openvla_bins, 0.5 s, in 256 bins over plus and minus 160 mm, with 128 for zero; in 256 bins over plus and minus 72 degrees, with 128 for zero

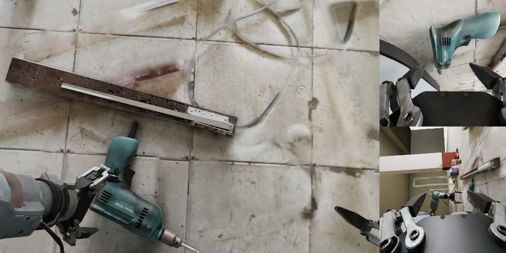R 242 128 423, -85 -53 2, -4 10 99, 101. L -162 159 582, 32 27 91, 43 -89 12, 101. Camera 716, 3 -10 -99

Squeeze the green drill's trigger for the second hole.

done
